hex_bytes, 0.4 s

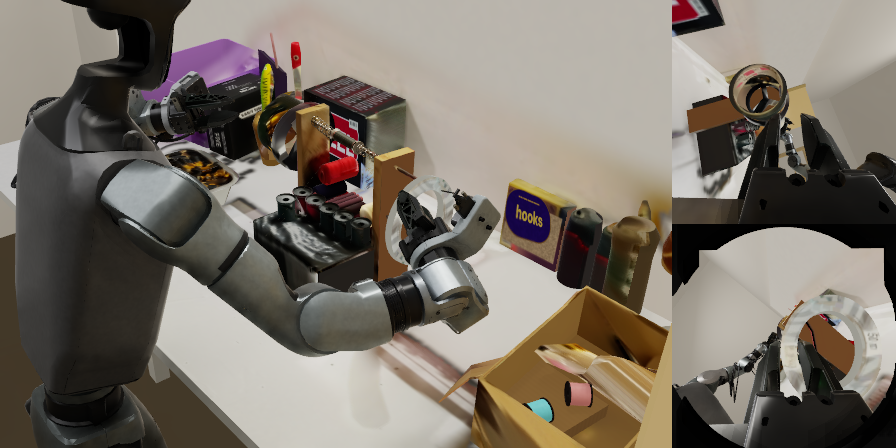R 93 506 854, -27 -21 94, 53 78 32, 19. L -168 501 1142, 95 -22 -20, -26 -94 -20, 21. Camera 708, 0 53 85, 100 0 0

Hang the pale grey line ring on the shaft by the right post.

7FF7FE7F97F7807805FFF800800800800800800BAB
